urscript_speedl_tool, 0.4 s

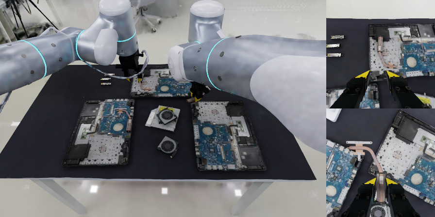R 123 594 595, 0 100 -1, 42 0 -91, 19. L -154 581 713, 1 98 21, 100 0 -8, 36. Camera 679, -2 74 67, 100 3 0

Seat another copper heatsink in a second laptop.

speedl(in_tool([-0.056, -0.105, 0.003, 0.00, 0.00, 0.30]), a=5) # right
rq_move(255) # right
speedl(in_tool([0.087, 0.000, 0.024, 0.00, 0.11, 0.05]), a=5) # left
rq_move(144) # left
